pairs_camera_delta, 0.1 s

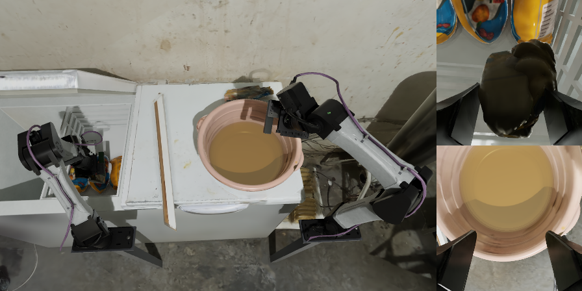R 198 -51 860, -14 -12 98, 98 13 15, 87. L -561 133 1206, -4 24 97, 99 -12 7, 72. Camera 1338, 1 -48 -88

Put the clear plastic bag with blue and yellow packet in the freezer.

R: position x=+3 y=+5 z=+3 rotation rx=-1.2 ry=+1.0 rz=-0.6 | L: position x=-4 y=+1 z=+14 rotation rx=-0.9 ry=-0.1 rz=+0.0 grip=-40
